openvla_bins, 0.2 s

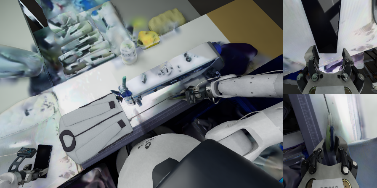R 242 13 809, -71 20 67, -21 -98 7, 26. L -523 389 701, 0 22 97, 100 5 -1, 78. Camera 816, 0 -27 -96

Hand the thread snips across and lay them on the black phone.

106 143 111 115 132 106 8 166 106 122 166 135 144 98
